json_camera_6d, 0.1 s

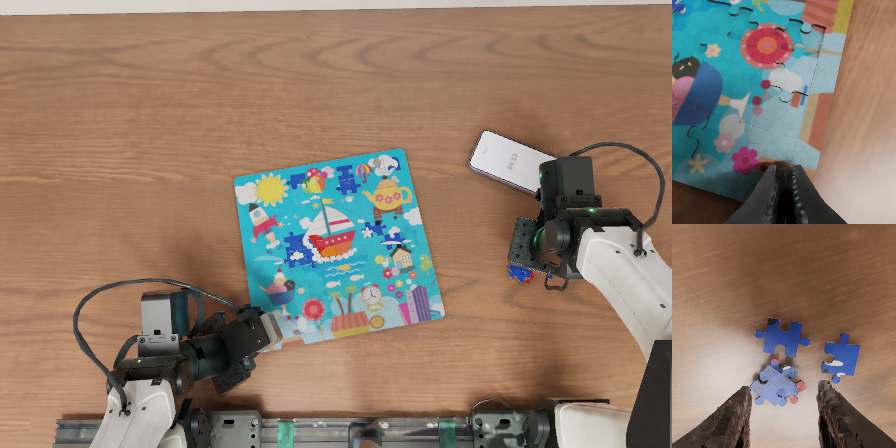R 307 44 859, 11 15 98, 96 24 -15, 35. L -113 181 859, 61 -3 79, 44 85 -31, 0. Camera 890, -2 -33 -95
{"right": {"position": [0.307, 0.044, 0.859], "rotation": [0.261, -0.959, 0.112, 0.959, 0.244, -0.146], "gripper": 0.035}, "left": {"position": [-0.113, 0.181, 0.859], "rotation": [0.662, -0.534, -0.526, 0.437, 0.845, -0.308], "gripper": 0.000}}

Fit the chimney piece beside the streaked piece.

{"right": {"position": [0.330, 0.058, 0.865], "rotation": [0.279, -0.954, 0.111, 0.953, 0.261, -0.152], "gripper": 0.036}, "left": {"position": [-0.119, 0.194, 0.866], "rotation": [0.689, -0.554, -0.467, 0.445, 0.832, -0.331], "gripper": 0.000}}
